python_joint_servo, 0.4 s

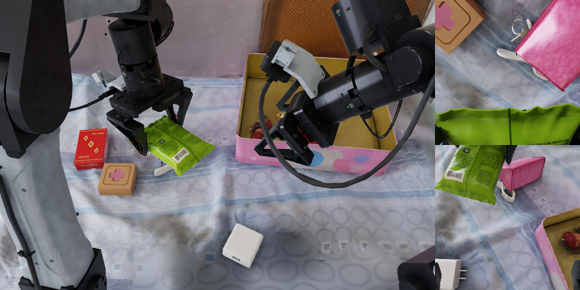R joints 25 61 49 -41 -27 -31, 222 -42 175, 29 63 -72, 91 -43 -1, 97. L joints -13 101 80 -77 9 -61, 273 139 106, -17 -11 -98, 74 -67 -5, 78. Camera -156 51 548, 67 -2 -74, -2 -100 0
right.servo_j([0.433, 1.072, 0.861, -0.723, -0.472, -0.539])
right.gripper.move(0.097)
left.servo_j([-0.230, 1.758, 1.389, -1.340, 0.151, -1.060])
left.gripper.move(0.078)

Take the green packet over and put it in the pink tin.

right.gripper.move(0.098)
left.servo_j([-0.394, 1.728, 1.443, -1.337, 0.179, -1.423])
left.gripper.move(0.075)
